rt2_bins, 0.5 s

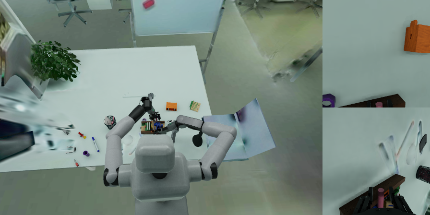R 375 4 45, 2 71 -71, 3 71 71, 32. L 502 0 42, -1 -26 -97, -4 -97 26, 35. Camera -170 4 1345, 51 -3 -86, -6 -100 0

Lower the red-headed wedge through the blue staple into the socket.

0 128 119 142 128 128 128 135 145 130 127 126 123 124 127
